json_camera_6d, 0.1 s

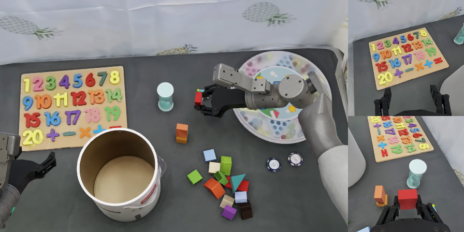R 67 -38 1115, -82 5 57, 16 -94 31, 28. L -319 87 995, 13 -50 86, 99 15 -7, 72. Camera 1149, 0 -38 -92
{"right": {"position": [0.067, -0.038, 1.115], "rotation": [-0.554, -0.347, -0.757, 0.162, -0.936, 0.311], "gripper": 0.028}, "left": {"position": [-0.319, 0.087, 0.995], "rotation": [0.097, -0.855, -0.509, 0.986, 0.151, -0.067], "gripper": 0.072}}

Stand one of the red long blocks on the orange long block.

{"right": {"position": [0.065, -0.031, 1.109], "rotation": [-0.504, -0.400, -0.766, 0.164, -0.915, 0.370], "gripper": 0.018}, "left": {"position": [-0.319, 0.087, 0.995], "rotation": [0.097, -0.855, -0.509, 0.986, 0.151, -0.067], "gripper": 0.072}}
